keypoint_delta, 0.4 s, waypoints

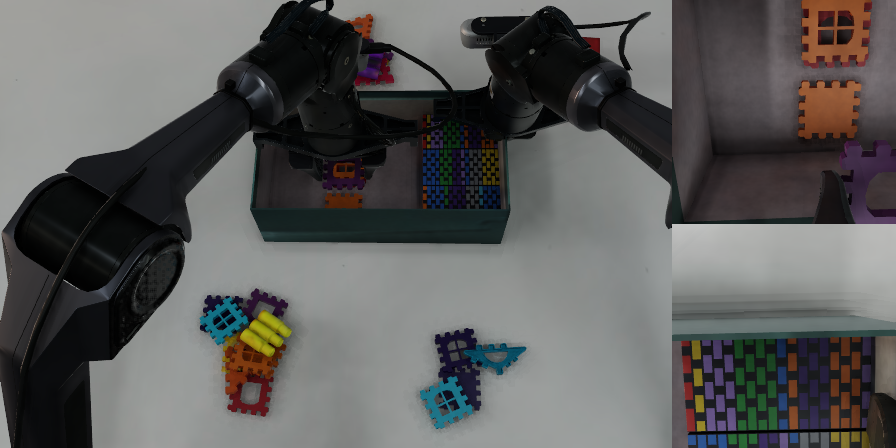R 130 779 456, 1 97 24, 100 0 -5, 2. L -54 735 392, 2 100 2, 100 -2 -4, 47. Camera 856, -8 91 40, 100 8 0

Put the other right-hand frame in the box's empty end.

R500500500504500499496500500 L496586507484502495508499495
